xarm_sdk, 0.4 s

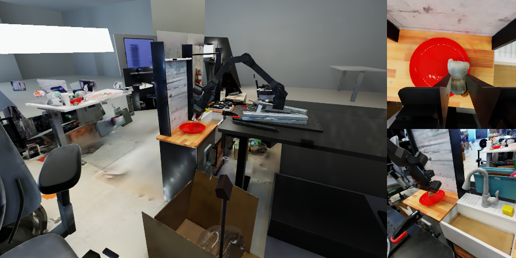R 500 107 189, 39 4 -92, 9 -100 0, 21. Camera 1 1207 593, 40 -83 -38, -90 -43 0
arm.set_servo_cartesian([499.6, 106.8, 188.8, -179.7, -23.0, 4.9])
arm.set_gripper_position(209)

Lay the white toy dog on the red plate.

arm.set_servo_cartesian([516.8, 146.2, 151.1, -179.4, -22.0, 5.3])
arm.set_gripper_position(96)
